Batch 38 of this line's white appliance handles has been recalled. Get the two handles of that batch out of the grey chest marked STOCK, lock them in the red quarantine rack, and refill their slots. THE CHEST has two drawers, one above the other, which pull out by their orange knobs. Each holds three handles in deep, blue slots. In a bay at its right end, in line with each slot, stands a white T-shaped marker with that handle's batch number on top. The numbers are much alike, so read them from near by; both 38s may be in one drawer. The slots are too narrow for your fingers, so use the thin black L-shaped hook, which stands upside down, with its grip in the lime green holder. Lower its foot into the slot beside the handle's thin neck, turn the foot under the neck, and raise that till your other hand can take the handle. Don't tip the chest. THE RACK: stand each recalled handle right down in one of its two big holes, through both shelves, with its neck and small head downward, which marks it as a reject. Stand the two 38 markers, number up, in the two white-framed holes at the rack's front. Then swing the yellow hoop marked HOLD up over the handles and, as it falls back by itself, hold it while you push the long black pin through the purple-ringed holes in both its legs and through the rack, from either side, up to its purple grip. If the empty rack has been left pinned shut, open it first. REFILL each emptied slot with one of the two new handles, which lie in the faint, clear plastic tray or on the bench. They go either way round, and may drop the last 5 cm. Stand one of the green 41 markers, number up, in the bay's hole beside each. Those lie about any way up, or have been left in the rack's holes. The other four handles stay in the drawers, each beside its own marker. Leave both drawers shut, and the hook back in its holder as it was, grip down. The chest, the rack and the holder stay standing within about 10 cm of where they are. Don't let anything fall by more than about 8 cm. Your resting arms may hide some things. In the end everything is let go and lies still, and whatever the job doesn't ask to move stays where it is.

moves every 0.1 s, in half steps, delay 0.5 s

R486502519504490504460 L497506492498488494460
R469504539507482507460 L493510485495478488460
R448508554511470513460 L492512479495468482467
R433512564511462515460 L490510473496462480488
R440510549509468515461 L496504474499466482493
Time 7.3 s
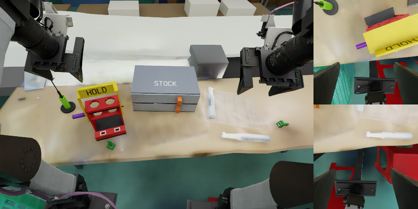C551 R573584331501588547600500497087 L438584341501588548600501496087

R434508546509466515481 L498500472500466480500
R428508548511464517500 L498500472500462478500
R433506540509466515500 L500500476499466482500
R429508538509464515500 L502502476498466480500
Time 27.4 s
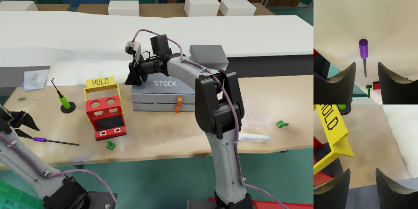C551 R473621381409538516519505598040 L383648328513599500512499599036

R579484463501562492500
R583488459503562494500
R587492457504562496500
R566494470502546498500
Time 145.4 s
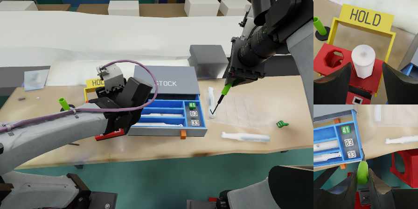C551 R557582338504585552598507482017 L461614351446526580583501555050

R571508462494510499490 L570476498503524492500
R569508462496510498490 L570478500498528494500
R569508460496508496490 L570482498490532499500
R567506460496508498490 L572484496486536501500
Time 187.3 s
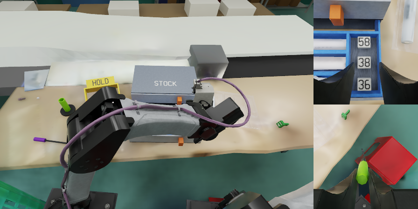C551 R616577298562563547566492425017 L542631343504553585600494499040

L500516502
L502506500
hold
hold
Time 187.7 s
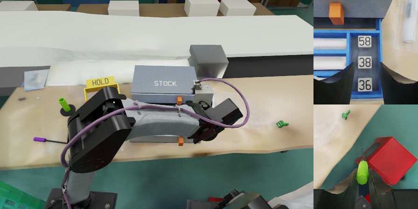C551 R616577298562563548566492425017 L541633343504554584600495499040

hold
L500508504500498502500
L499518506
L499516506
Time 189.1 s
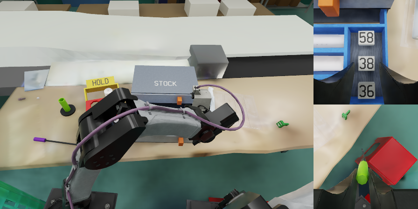C551 R616577298562563548566492425017 L541641344501557582600499499040

hold
hold
hold
hold
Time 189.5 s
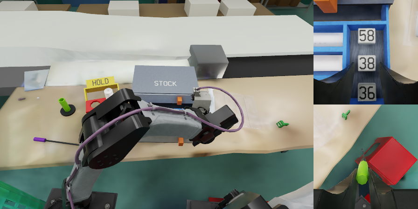C551 R616577298562563548566492425017 L541643344500557582600501499040

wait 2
L498498502500500500460
L500500502500500500460
L500500500500500500474
L500500500500500500474
L500500500500500500474
R481504516496490502490 L500480500502500498490
R462506529493480507490 L502462500503500494490
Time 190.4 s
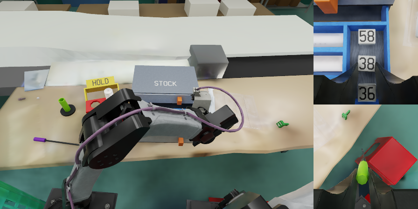C551 R616577298562563548566492425017 L541643344500557582600501499027

R442510545487470509490 L504442500505500490490
R436506553485464509490 L504422498507500485490
R455494542490474503490 L504420498507502483490
R459490540490476503490 L488402499507500485490
R449490542488472503490 L470396499505498490490
R457490540490474503490 L466406499503498492490
R461492537492478503490 L452420498505496490490
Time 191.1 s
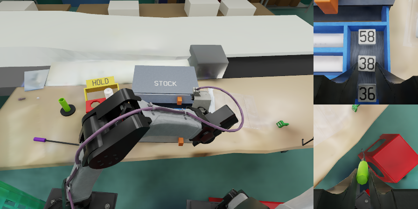C551 R609580303552568551575493434017 L541642344500557582600500499027

R461492535492480503490 L433438496503496494490
R455492540490476505490 L415448491502494496490
R468490529494484504490 L437452495
R468492531494484504490 L437456489502496498490
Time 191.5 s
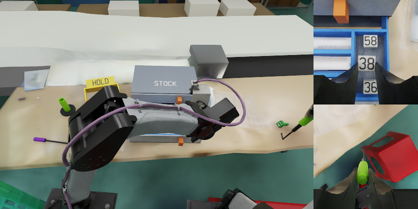C551 R599581311537575555587493451017 L538631344502555583600496501027

R459492534494480504490 L428464484
R451494540493476507490 L412466483500496500490
R462492531494484504490 L435464489
R462492531495482506490 L437468485502498496490
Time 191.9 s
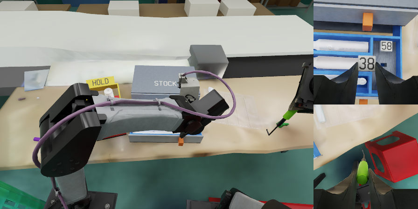C551 R593582316529579554592493462017 L528626344500555584600495504027

R457492534495480506490 L428480478500498498490
R449494542493476507490 L416482475500496500490
R459496534495480506490 L438478481
R462494529497482506490 L440486479500500498490
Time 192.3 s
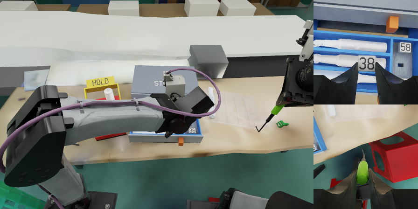C551 R587583321520582553596494473017 L516623343496555584600495508027

R462492525497482506490 L430496474500498500490
R456492530497480508490 L417498471498498500490
R464494525499484506490 L442492477
R475494516500488504490 L444498475500498498490
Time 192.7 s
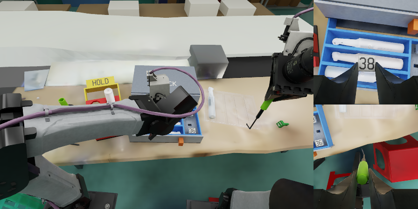C551 R581584327511586550599496485017 L503621340493554584599494512027

R483490509502492504490 L437512469498498500490
R487488507502494502490 L423518466
R487488507502494502490 L444508475498498498490
R489490507 L445510487498498498490
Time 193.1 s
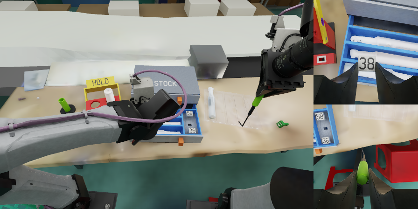C551 R577584329506588548600498491017 L493622337490554584599495515027

R489492507 L437518495496496500490
R490494505 L427522496496496500490
R494496502 L453510496
R496498500 L474516504498506500490
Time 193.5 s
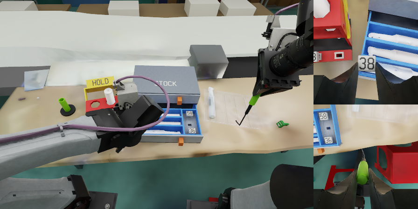C551 R576584330504588548600499493017 L481624333486554583598495519027

L487522513498506500490
L485530513496506502490
L487528509496506502490
L494520504496508502490
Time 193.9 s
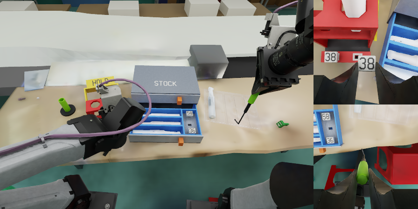C551 R575583331503588548600500495017 L469628333480554582596495526027

L502518500496508500490
L508516497496508500490
L508520495496508500490
L508518495498508498490
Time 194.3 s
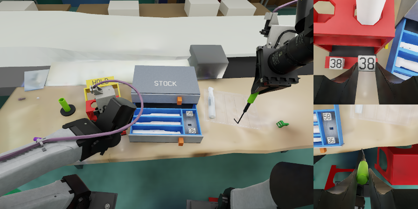C551 R574583331502587548600500495017 L465631336479553582596494529027

L508518495498508498490
L508518497498506498490
L508512497498506498490
L508506497498506498490
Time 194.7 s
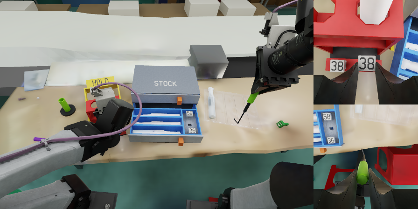C551 R574583331502587548600500495017 L464634337478553582596496528027

L508500497498506498490
L508500497498506498490
L508498497498506498490
L508498497498506498490
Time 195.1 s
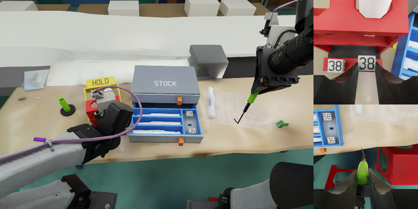C551 R574583331502587548600500495017 L464637337479553582596496528026

L506498498
L504498500
L502496500
hold
hold
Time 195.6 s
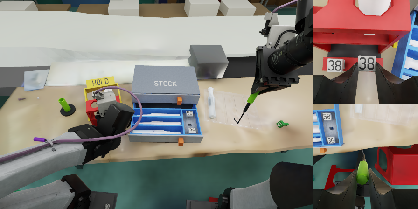C551 R574583331502587548600500495017 L464637337479554582596496527026

hold
hold
hold
L500500502
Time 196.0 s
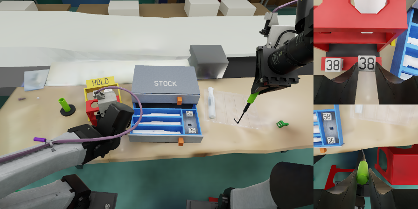C551 R574583331502587548600500495017 L465638336481554582597496525026

L498502502
L498508500498498504490
L498514500496498504490
L498520500495498506490
L498522498493498507490
L498514500496498504490
L500516500496500504490
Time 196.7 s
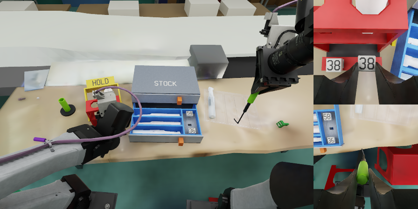C551 R574583331502587548600500495017 L465637336481554582597496525026

L500520500494500504490
L500520500494500504490
L500520500494500504490
L500524500492500505490
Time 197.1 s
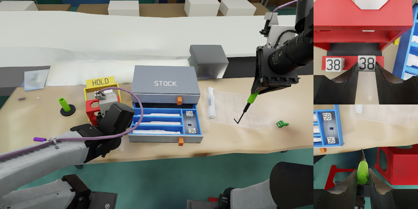C551 R574583331502587548600500495017 L464640336480556580597499526026

L500520500494500504490
L500514500
L498510498
L498510498
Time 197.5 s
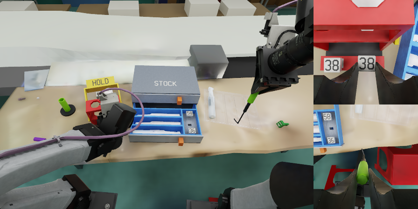C551 R574583331502587548600500495017 L465641336479557579597500526026

L498510498
L498508498
L498506498
L498504498
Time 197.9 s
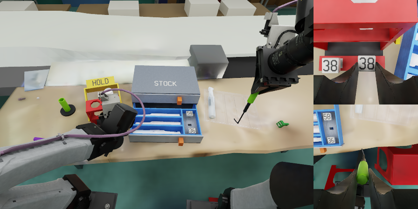C551 R574583331502587548600500495017 L465643337478558578597502526026

L498504498
hold
hold
hold
hold
